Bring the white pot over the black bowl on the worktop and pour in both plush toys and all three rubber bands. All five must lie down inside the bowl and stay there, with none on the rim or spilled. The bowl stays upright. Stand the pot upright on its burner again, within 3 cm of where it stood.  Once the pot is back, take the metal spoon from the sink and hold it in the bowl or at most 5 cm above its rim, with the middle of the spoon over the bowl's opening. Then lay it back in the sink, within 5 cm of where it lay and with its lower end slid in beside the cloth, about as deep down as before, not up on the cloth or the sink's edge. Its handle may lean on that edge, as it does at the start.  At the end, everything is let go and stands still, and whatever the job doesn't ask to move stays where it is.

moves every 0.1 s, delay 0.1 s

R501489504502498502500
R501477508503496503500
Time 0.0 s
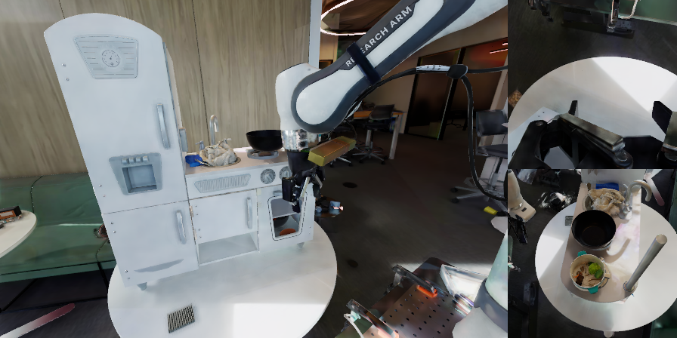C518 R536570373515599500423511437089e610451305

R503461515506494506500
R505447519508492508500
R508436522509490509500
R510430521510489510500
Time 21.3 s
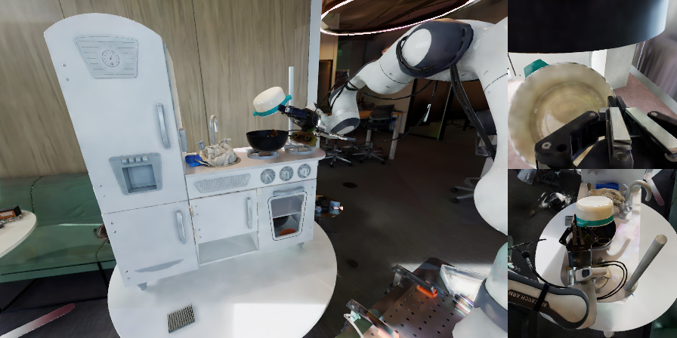C518 R523504441418465454548502412006e609477370

R499501497
R500501498
hold
hold
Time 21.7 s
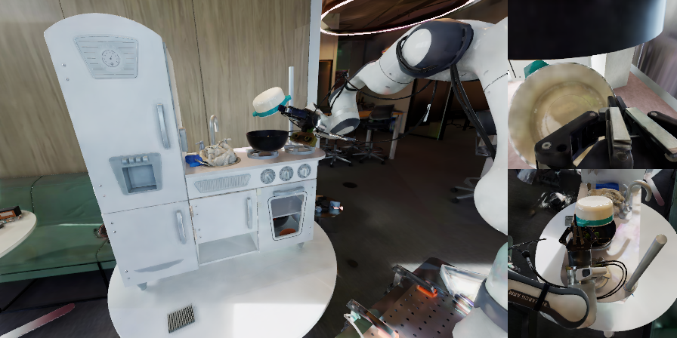C518 R523504440418465454549500413006e609477370

hold
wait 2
R498497498502501496494
R497496497505501492494
R494495496508501485494
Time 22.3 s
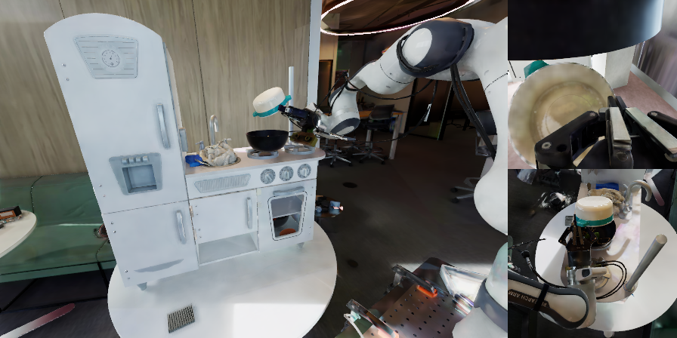C518 R523504440418466454549500413006e609476370

R492496495511501480494
R490497495513501476494
R489497496515501474494
R488498497516500472494
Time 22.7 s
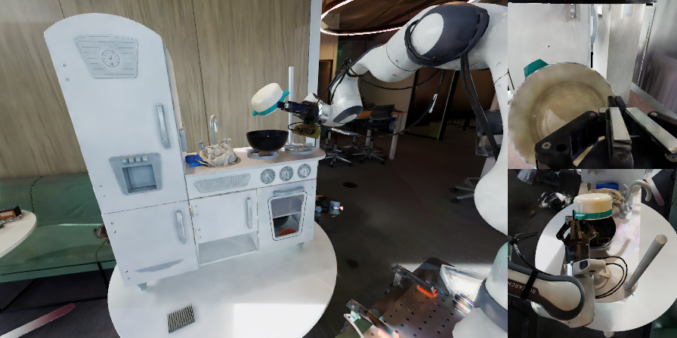C518 R522501438414482452548499412006e608471365

R488499498516500472494
R490501500516501472494
R493502501516502473494
R498503503516502473494
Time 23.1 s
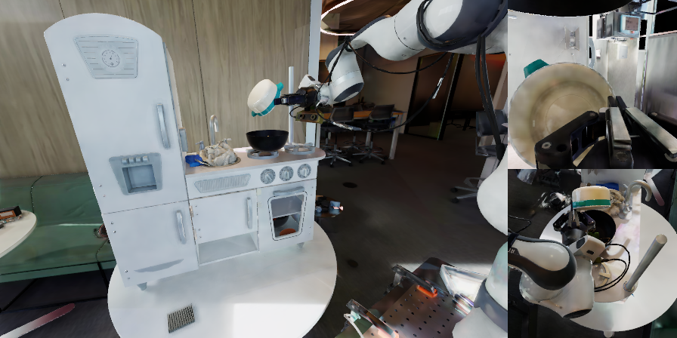C518 R519500436413512452549499413006e607466357

R502504505516503474494
R507504508516504474494
R511504510515505474494
R515504511515505474494
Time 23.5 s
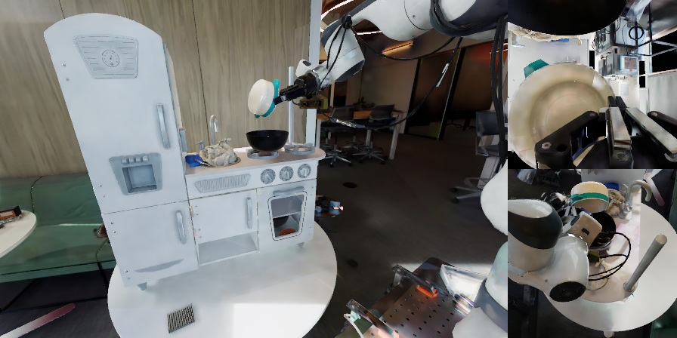C518 R519500435419539457546499411006e605461350

R518504512515506474494
R520504514514506474494
R522505515514506474494
R524505517513506474494
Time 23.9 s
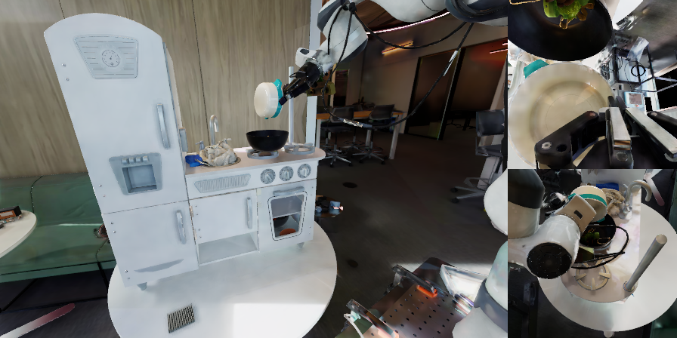C518 R525501435430563467542498409006e605458344

R525505519513507474494
R527505520513507474494
R528505521513507475494
R528504522512507475494
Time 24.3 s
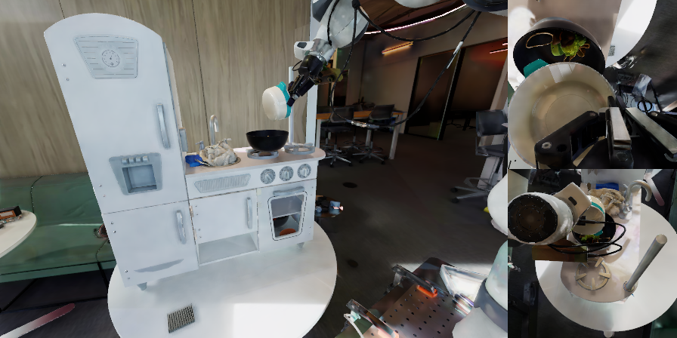C518 R533503437448582478536497407006e604457339

R529503523512507474494
R528501524511507474494
R527500524511507474494
R526498524511506474494
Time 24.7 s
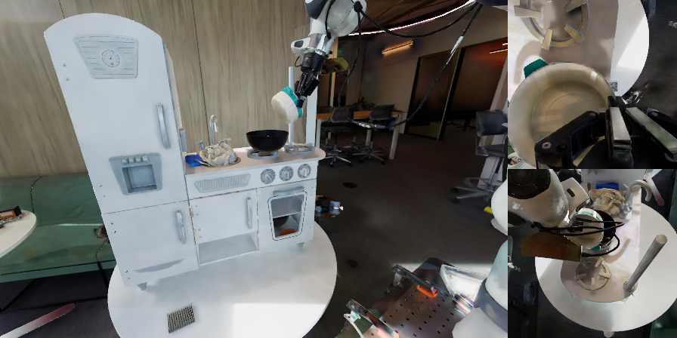C518 R543505440470595488529497404006e603456337

R526498524510506474494
R525498523509505473494
R524499523507505473494
R521501524507505473494
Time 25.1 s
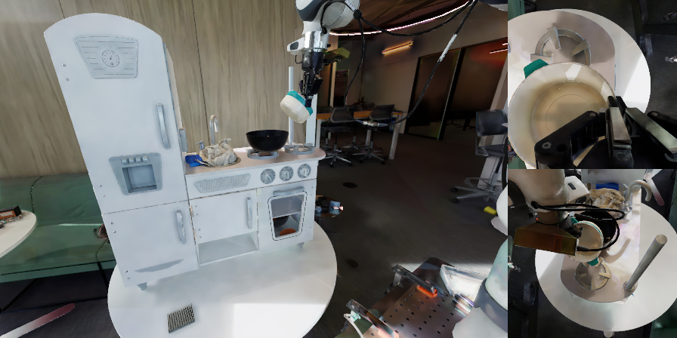C518 R552505443496600498522499403006e602456337

R518504524507505473494
R514511523506504472494
R511516522506503472494
R507525520506502473494
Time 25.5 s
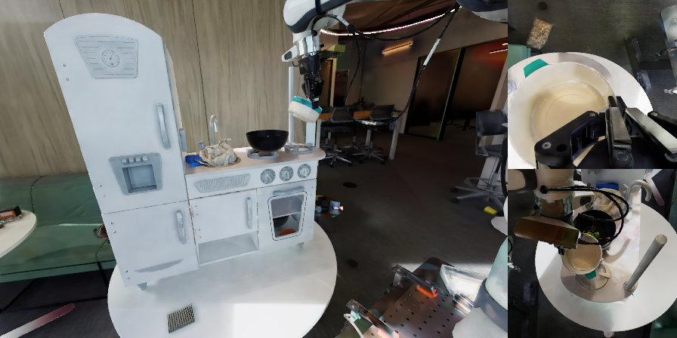C518 R559508446523597503517499402006e598458340

R504531518506502473494
R501532515505501476494
R499532512505500479494
R499527510504500482494
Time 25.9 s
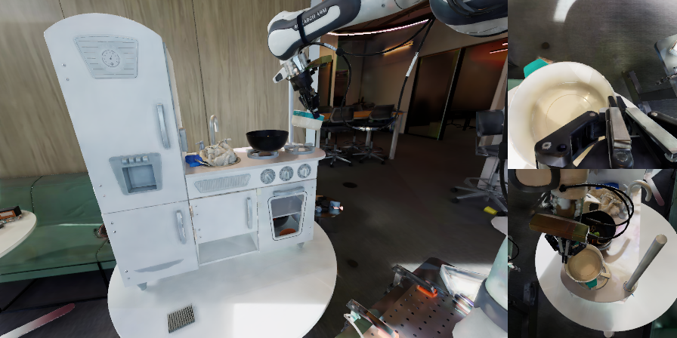C518 R561517449546589506515498401006e593461344

R499523509504500483494
R499519508504500486494
R498518508504499488494
R498516508504499491494
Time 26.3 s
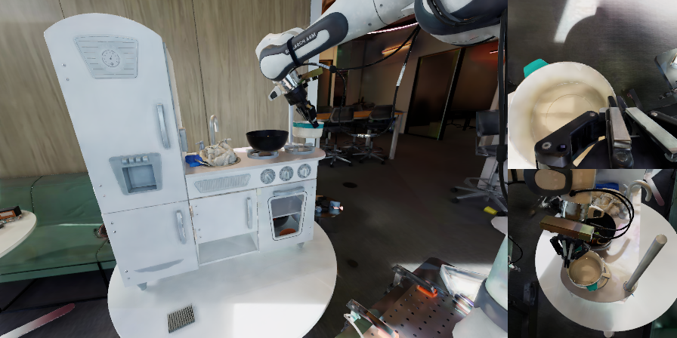C518 R562525449558581507515498401006e589463347

R498514508503499494494
R497511508503499496494
R496510510503498497494
R496507511504498497494
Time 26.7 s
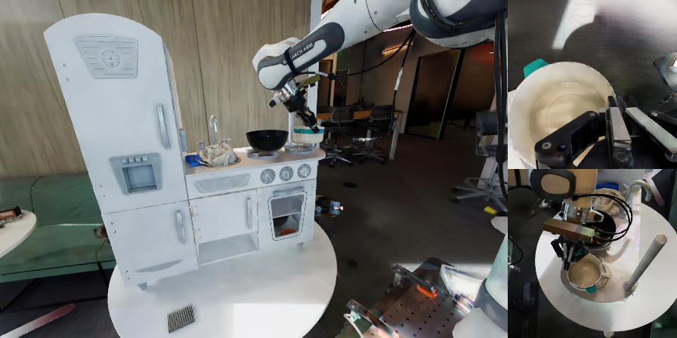C518 R563529448562578506514497401006e588464348

R495507512504498498494
R494508512504498498494
R494508512504498498494
R494508512504498498494
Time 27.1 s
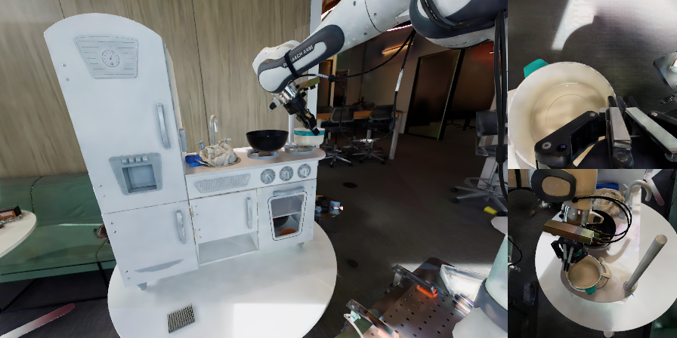C518 R563531448562578506513497401006e588464348

R494507512503497498494
R494507512503497498494
R494505512503497499530
R494505512503497499530
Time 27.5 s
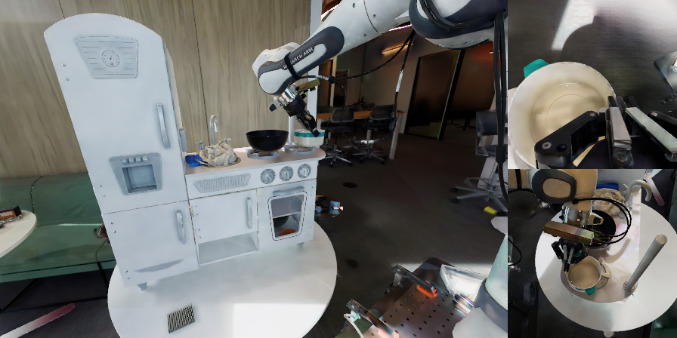C518 R563532448563578506513497401006e588464348

R494505512503498499528
R494504512503498499518
R494504512503498499508
R495503510503498498500
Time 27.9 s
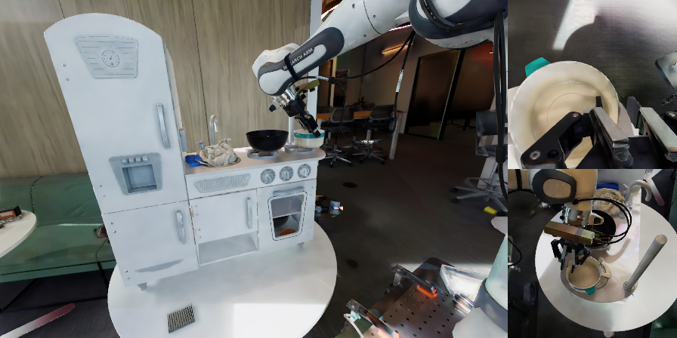C518 R562533449563578507514498401036e587465348

R496502507
R497500504
R498499503
R499497502
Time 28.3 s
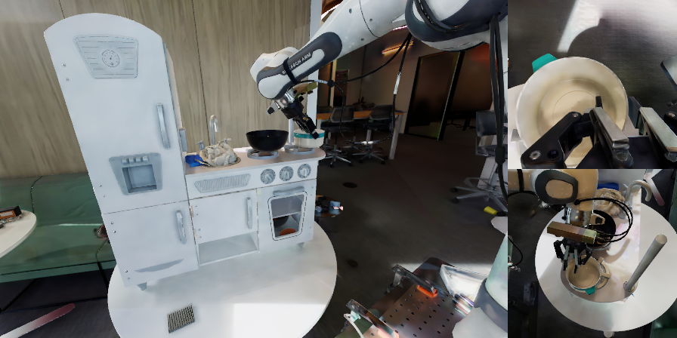C518 R561534451564576510516500401036e587465349

R500497502
R500498501
hold
hold
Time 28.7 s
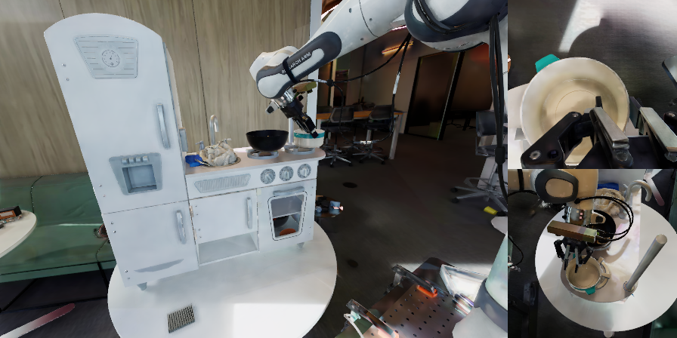C518 R561534451563577510516500401036e586465349

hold
hold
hold
hold
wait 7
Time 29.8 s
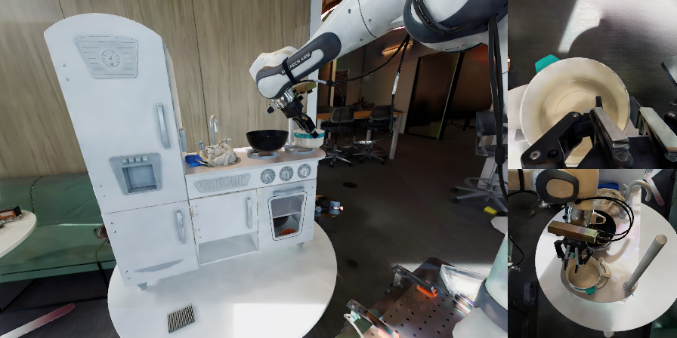C518 R561534451564576510515500401036e586466349

hold
R498489496
R495478493
R489463488499499502500
R483452483499499503500
R473455481497497507500
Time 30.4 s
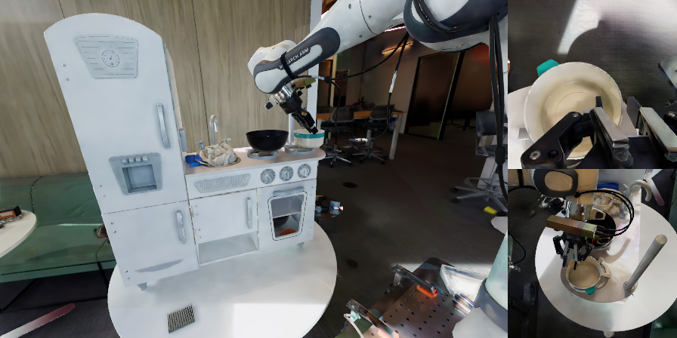C518 R559526449564576510515500401036e586465348

R465463480496496510500
R461473481494496513500
R458483483493496514500
R455488485493495515500
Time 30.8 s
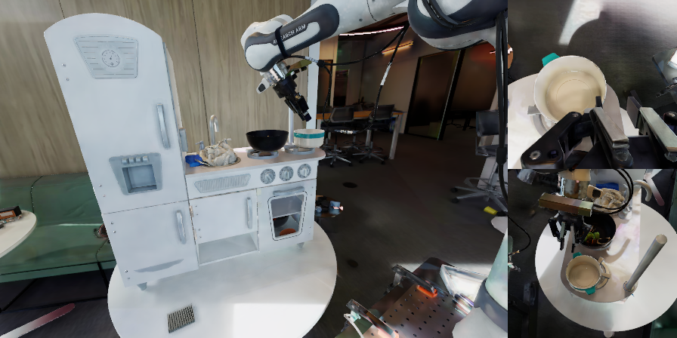C518 R550516444558581510517500402036e584465347

R453492487493495516500
R450496489492495516500
R449497489492495516500
R449498491492495516500
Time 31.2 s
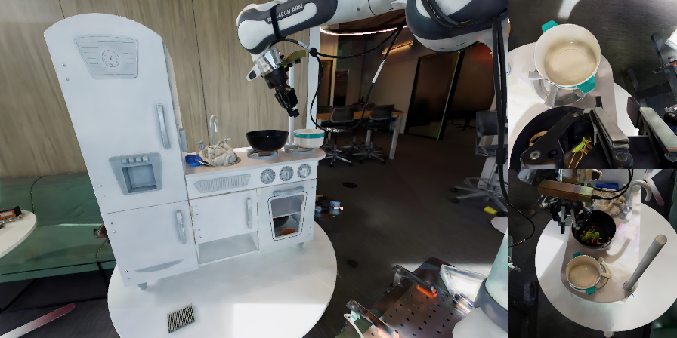C518 R537512440545589507522497402036e583466347

R448500491492495517500
R447501490492495517500
R449502491492495517500
R448503491493495517500
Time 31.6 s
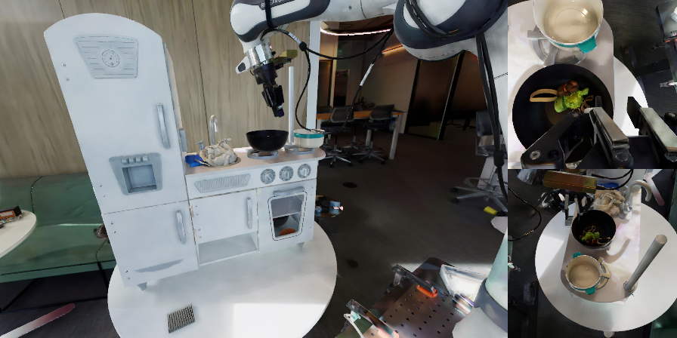C518 R523512436531595503526495404036e580469350

R448505492493494518500
R448506493493494518500
R448508494494494518500
R448510495494495519500
